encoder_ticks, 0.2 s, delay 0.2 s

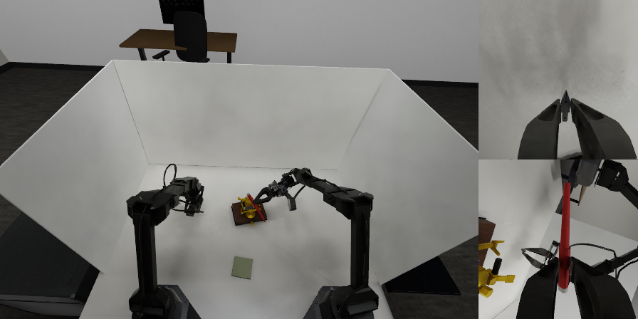R joints 9 37 -1 66 92 124, 371 -27 195, -43 86 -29, -39 11 91, 13. L joints -8 27 13 0 49 -86, 411 234 56, -1 -1 -100, 98 -21 -1, 10. Camera -114 69 943, 70 -3 -72, -1 -100 3
2155,2466,2037,2796,3095,3454,13,1957,2357,2196,2045,2606,1068,10

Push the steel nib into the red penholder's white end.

2155,2466,2037,2796,3095,3454,0,1956,2350,2191,2044,2609,1067,0
